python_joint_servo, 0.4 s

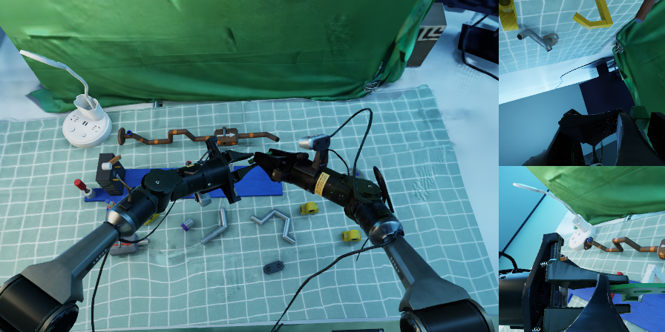R joints 11 89 -53 -76 -45 101, 392 -87 232, 59 77 -26, 47 -58 -67, 52. L joints -34 99 -74 -82 24 -66, 387 -48 215, 45 -80 -40, 89 35 31, 18. Camera 48 -27 902, 43 -3 -90, -3 -100 2
right.servo_j([0.191, 1.560, -0.928, -1.320, -0.779, 1.762])
right.gripper.move(0.052)
left.servo_j([-0.588, 1.735, -1.285, -1.424, 0.417, -1.148])
left.gripper.move(0.018)

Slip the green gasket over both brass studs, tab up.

right.gripper.move(0.039)
left.servo_j([-0.588, 1.736, -1.285, -1.417, 0.409, -1.150])
left.gripper.move(0.014)
